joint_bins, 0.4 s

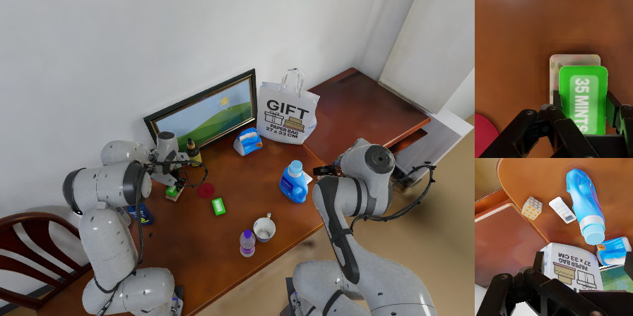R joints -3 -63 -7 -161 -4 125 -9, 345 -358 396, 46 0 -89, -2 100 -2, 89. L joints 5 26 -8 -124 13 137 11, 512 292 36, -18 11 -98, 44 90 2, 49. Camera -151 -28 1222, 57 0 -82, -4 -100 -3

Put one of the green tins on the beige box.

128 128 128 128 128 128 128 255 125 128 131 128 126 128 129 26
